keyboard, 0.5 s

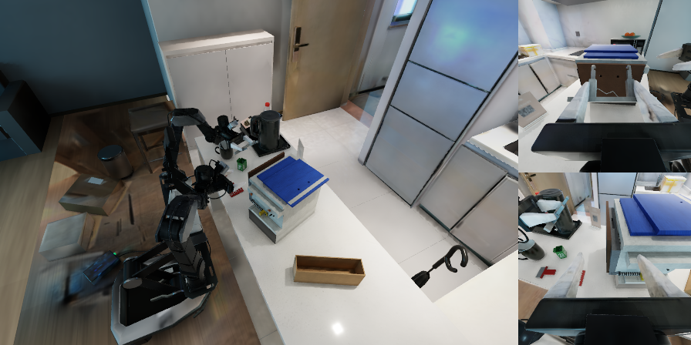R -99 775 753, 73 26 63, 65 0 -76, 88. L -68 772 981, 71 -5 -70, -70 0 -71, 76. Camera 1055, 0 70 71, 100 0 0

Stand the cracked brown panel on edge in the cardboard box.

R> d22 f4 w21 x68 L> x41
